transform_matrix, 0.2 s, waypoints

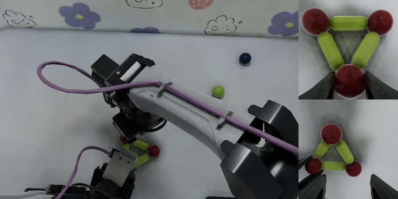R 182 40 95, -18 0 -98, 64 -76 -12, 51. L 90 75 30, 55 -30 -78, -40 -91 7, 34. Camera 48 1 721, 33 3 -94, 4 -100 -2
right matrix: 0.750 0.636 -0.181 0.182 0.646 -0.763 -0.001 0.040 -0.138 -0.116 -0.984 0.095; gripper: 0.051
left matrix: 0.738 -0.397 0.546 0.090 -0.270 -0.915 -0.300 0.075 0.619 0.074 -0.782 0.030; gripper: 0.034

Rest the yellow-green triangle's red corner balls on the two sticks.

right matrix: 0.776 0.595 -0.207 0.177 0.593 -0.801 -0.079 0.054 -0.213 -0.061 -0.975 0.083; gripper: 0.052
left matrix: 0.738 -0.397 0.545 0.090 -0.273 -0.915 -0.297 0.076 0.616 0.071 -0.784 0.029; gripper: 0.000
